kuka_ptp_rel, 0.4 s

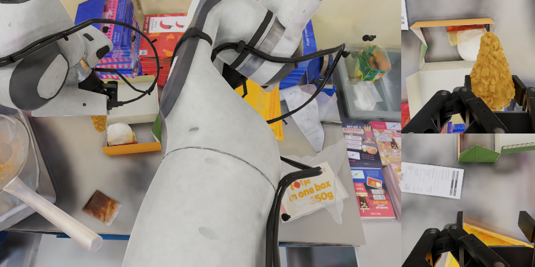R joints -84 -55 91 -119 81 95 58, 503 -7 178, -7 41 -91, 99 15 -1, 73. L joints -31 -8 26 -142 11 138 -19, 474 271 184, 6 4 -100, -9 99 4, 53. Camera 152 3 753, 41 1 -91, 4 -100 1

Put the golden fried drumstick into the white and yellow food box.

R: GRIP(72.6)
L: PTP_REL {A1 -1.39, A2 2.30, A3 -3.82, A4 0.30, A5 0.66, A6 4.29, A7 -9.63}
L: GRIP(30.2)
